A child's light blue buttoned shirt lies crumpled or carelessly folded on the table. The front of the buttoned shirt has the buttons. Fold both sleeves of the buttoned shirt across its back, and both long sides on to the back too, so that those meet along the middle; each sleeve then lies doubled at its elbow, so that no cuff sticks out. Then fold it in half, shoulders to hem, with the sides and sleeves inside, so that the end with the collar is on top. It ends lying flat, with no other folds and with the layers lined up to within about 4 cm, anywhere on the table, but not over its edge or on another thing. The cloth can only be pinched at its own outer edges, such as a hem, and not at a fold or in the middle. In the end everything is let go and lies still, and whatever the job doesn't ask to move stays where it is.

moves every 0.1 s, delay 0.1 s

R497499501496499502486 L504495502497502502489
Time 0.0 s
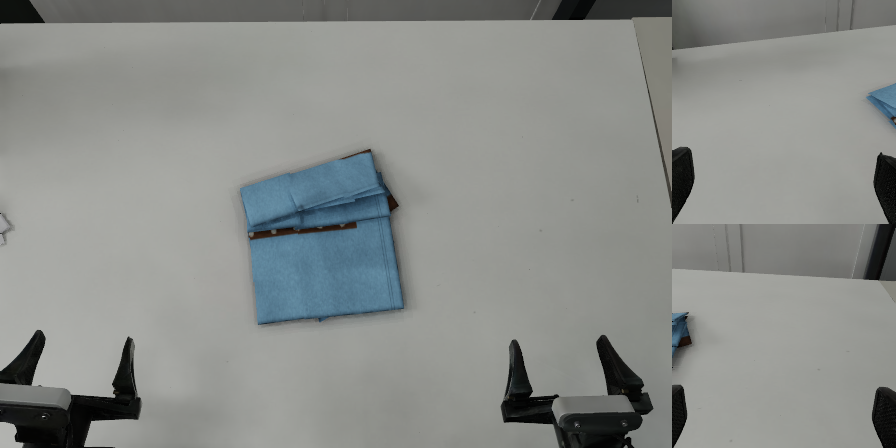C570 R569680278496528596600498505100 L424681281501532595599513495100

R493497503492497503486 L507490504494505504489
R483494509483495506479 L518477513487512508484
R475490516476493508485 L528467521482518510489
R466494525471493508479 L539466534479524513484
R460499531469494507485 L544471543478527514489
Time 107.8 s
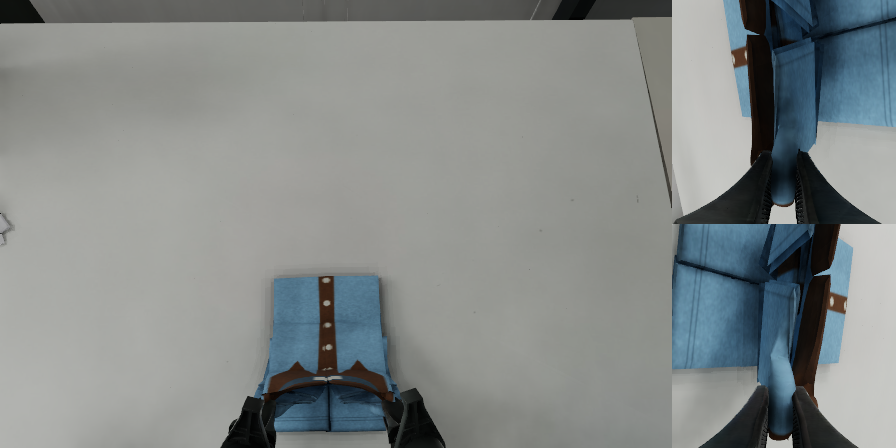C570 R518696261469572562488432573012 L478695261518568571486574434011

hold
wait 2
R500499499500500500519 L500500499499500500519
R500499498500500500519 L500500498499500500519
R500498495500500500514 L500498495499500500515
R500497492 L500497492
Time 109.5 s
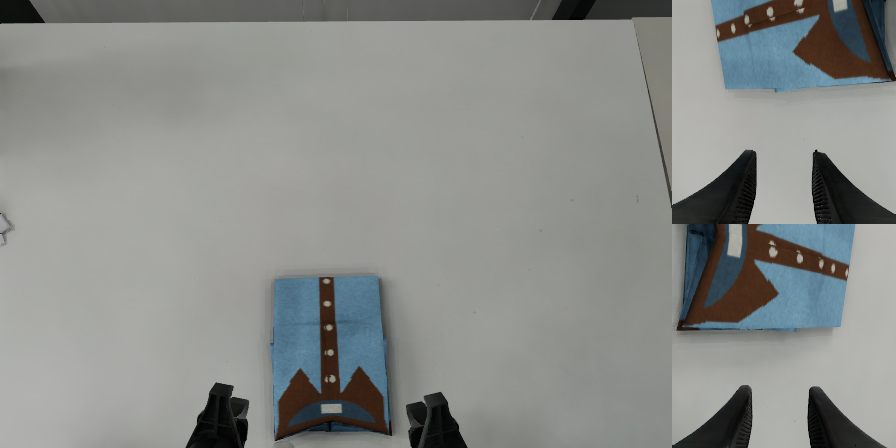C570 R529686259484583553490445583029 L467685259512586550489551415030

R513493501478502506500 L493489503480503484500
R502486499480500513500 L501481505487504479500
R493476502487498519500 L505477507494504479500
R489471505492497521500 L507475508499504479500
R487469508498496521500 L509479507502503484500
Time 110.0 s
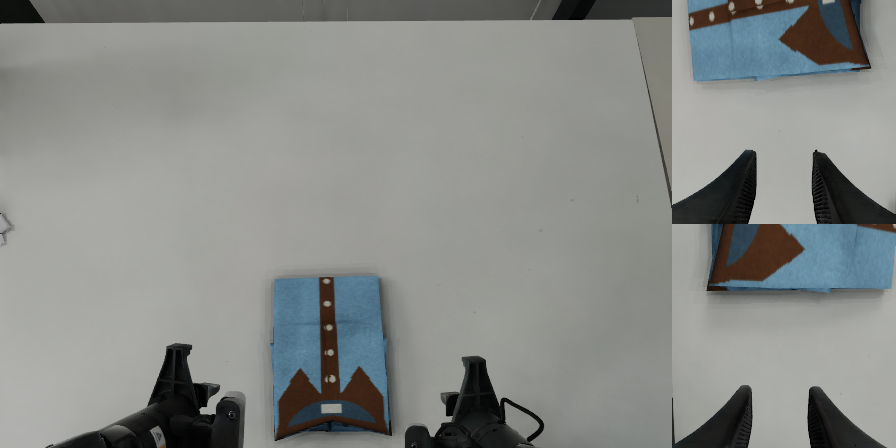C570 R535684260480593532498467595029 L463680262528591532496534406030

R487469509502497519500 L509482506503502487500
R488474508504497515500 L508488504503501491500
R489478507505498512500 L507491503502501493500
R491483506504499509500 L507493502502501495500
R491487505503500507500 L506494502501500495500
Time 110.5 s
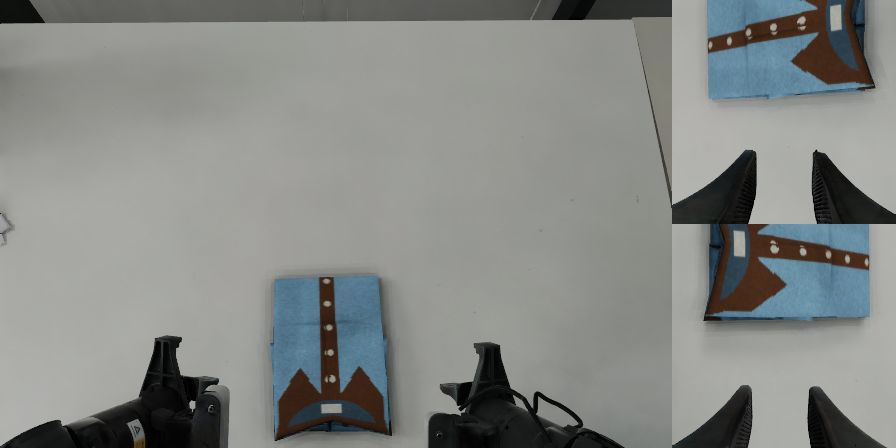C570 R533677262465589530500469595029 L464677263537587532497535407030

R492488504503500506500 L506494502501500495500
R492489504503500506500 L506494502502500495500
R492489504503500506500 L506495502502500496500
R492489504503500506500 L504497501
R494491503503500505500
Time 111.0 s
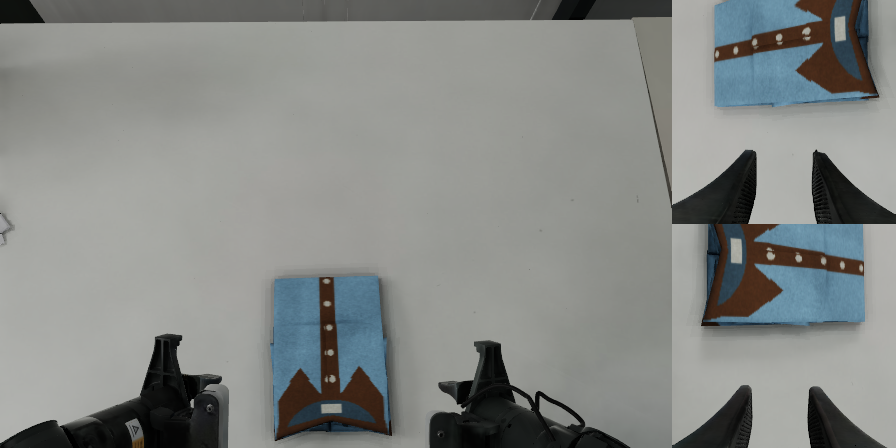C570 R532676262463588530501468595029 L465675264540585533499537407030

R497494502502500503500
R499497501
hold
hold
hold
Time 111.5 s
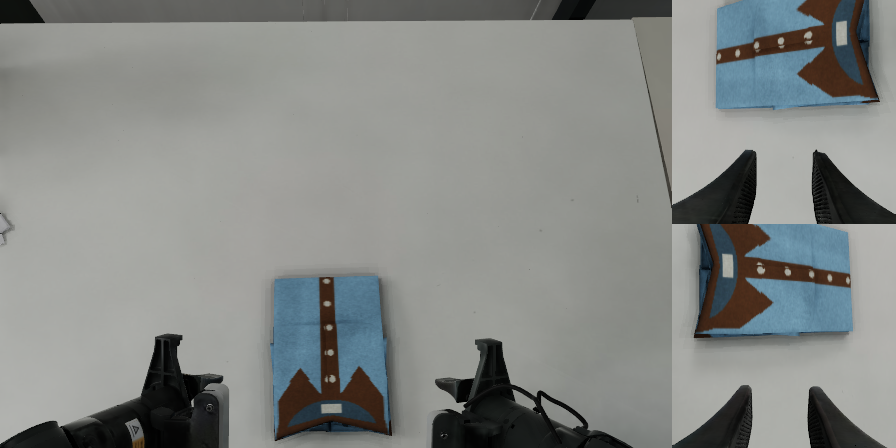C570 R531674263460586533502465594029 L466675263541585533500537407030

hold
hold
hold
hold
hold
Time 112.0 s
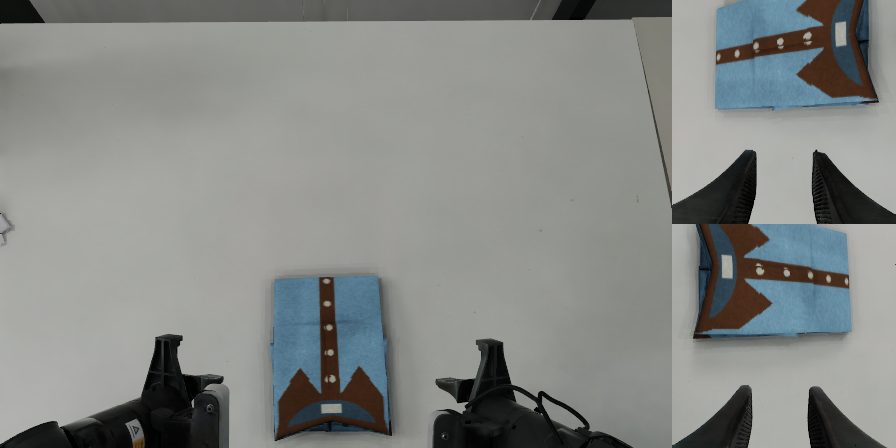C570 R531674263460585533502465594029 L466675263541585533500537407030

hold
hold
hold
hold
hold
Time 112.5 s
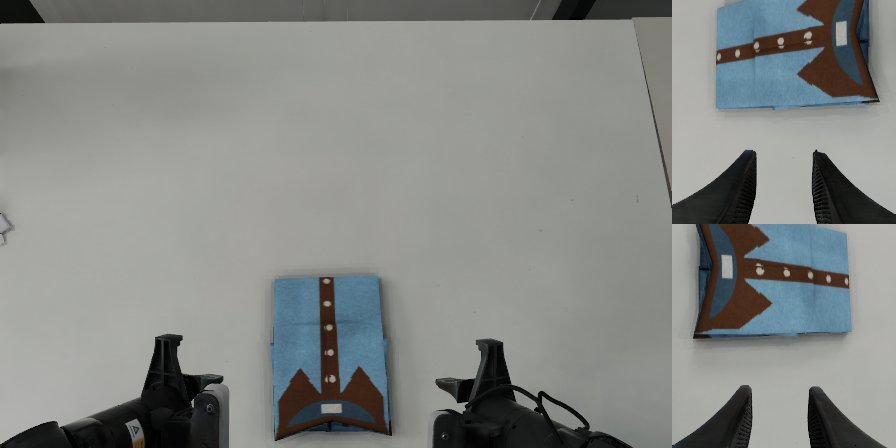C570 R531674263460585533502465594029 L466675263541585533499537407030

hold
hold
hold
